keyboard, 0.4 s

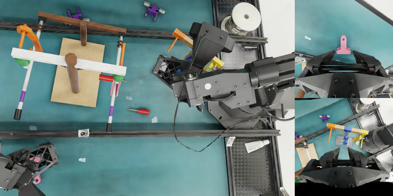R 227 590 210, 24 85 47, 93 -5 -37, 30. L -143 735 -12, -4 100 7, -91 -1 -41, 71. Camera 758, 22 95 22, 98 -22 0

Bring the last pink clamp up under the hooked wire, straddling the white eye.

R> a10 f19 s8 k2 q16 x1
